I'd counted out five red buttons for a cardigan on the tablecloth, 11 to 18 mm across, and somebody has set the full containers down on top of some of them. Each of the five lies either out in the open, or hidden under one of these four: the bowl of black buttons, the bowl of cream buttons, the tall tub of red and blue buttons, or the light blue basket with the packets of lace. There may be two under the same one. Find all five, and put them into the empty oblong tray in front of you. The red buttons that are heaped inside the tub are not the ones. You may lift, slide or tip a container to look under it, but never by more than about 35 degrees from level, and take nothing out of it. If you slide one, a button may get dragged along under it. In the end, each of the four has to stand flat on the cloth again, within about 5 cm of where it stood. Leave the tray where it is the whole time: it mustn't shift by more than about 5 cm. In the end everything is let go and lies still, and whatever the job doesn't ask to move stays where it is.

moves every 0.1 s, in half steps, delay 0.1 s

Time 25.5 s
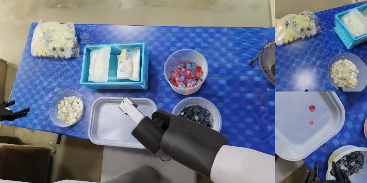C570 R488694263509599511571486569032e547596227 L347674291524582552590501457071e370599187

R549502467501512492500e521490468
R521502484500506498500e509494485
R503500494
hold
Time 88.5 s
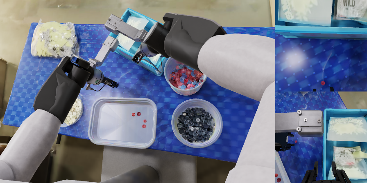C570 R461676334459587528556500583031e536573269 L428708319507599513586500449032e402609239

L502498502
hold
hold
hold
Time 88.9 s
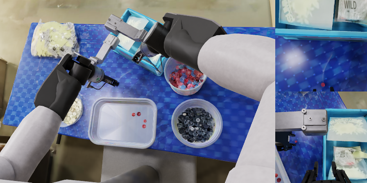C570 R461676334459587528556500583031e536573269 L428707319507599512586500449032e403608241

hold
L502510500500500500492
L502518502500500500492
L502520502500500500494
L500516504
L502514504
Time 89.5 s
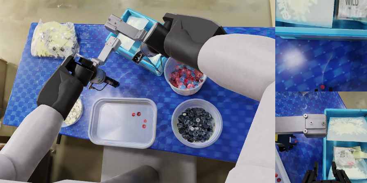C570 R461676334459587528556500583031e536573269 L428711319507599512586500449024e404608243

L502508504e489496517
L502506504e487496515
L488510505
L494512505
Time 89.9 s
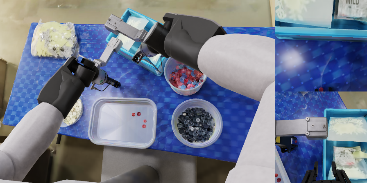C570 R461676334459587528556500583031e536573269 L429713319507599512586500449024e403607244

L496508502
L500506504500500500494
L500508504500500500494
L500504504
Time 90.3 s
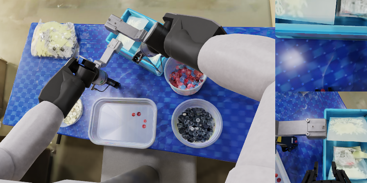C570 R461676334459587528556500583031e536573269 L428715319507599512586500449019e403606246

L500502504500500500494e489498511
L502504502500500498495e487498511
L492504503500502502493
L492504501
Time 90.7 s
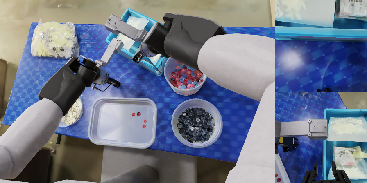C570 R461676334459587528556500583031e536573269 L429716320508599512586499449011e402606248

L494504501500500502489
L496502498500500500490
L496502498500500500491
L496502498500500500491
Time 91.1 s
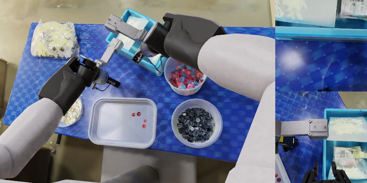C570 R461676334459587528556500583031e536573269 L429716320507599512586500449009e402606248

L498502498500500500491
L498490498
L498478498
L500482502
L500494502
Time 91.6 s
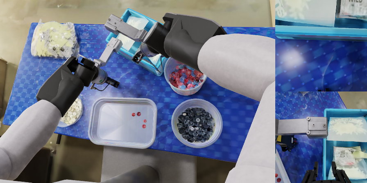C570 R461676334459587528556500583031e536573269 L429713320508599512586499449009e401606246

hold
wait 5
L500498500502500502491e499502494
L500496500508498503491e496508478
L504494496514496503491e492516459
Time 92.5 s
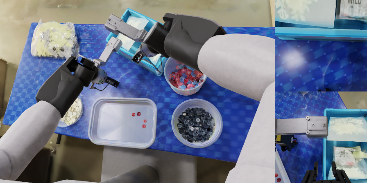C570 R461676334459587528556500583031e536573269 L429713320506599514586502450009e400608243

L505488488520494504491e486520437
L508478477524492504491e483522421
L513466465526490502491e480520407
L514456453526488500491e477514402
